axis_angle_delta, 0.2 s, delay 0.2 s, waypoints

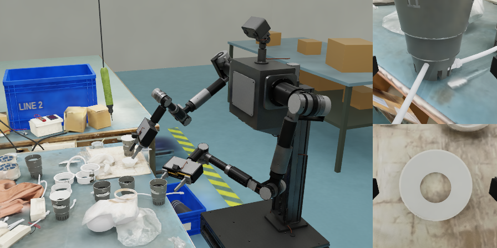R 695 -55 71, 57 -6 -82, -10 -100 0, 82. L 629 280 50, 77 59 -23, 61 -80 0, 82. Base. Head 8 40. Camera 1059 1723 870, -32 -88 -34, -94 34 0

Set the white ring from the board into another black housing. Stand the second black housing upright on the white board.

right position: -0.5 0.4 -0.5; rotation: -0.18 0.48 -0.86 1.0
left position: 0.0 0.0 0.0; rotation: -0.47 0.81 -0.35 0.1
base: 0.0 0.0 0.1
head: -0.1 -0.1
